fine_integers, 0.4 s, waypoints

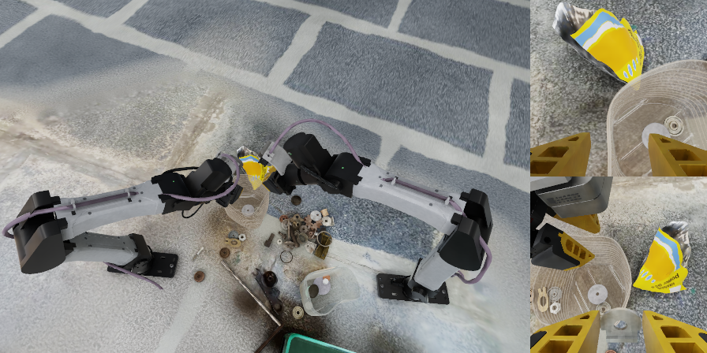R 231 43 206, 26 66 -71, 92 -39 -2, 28. L 230 158 134, 56 -34 -76, -49 -87 3, 39. Camera -135 34 888, 47 3 -88, 9 -100 2
23131,4323,20646,-21354,-14082,-8707,2835,23020,15786,13429,26852,-6815,9821,3926

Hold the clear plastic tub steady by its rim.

21459,7899,18102,-20554,-13656,-9792,2414,23022,16302,12325,27252,-6955,9741,2394
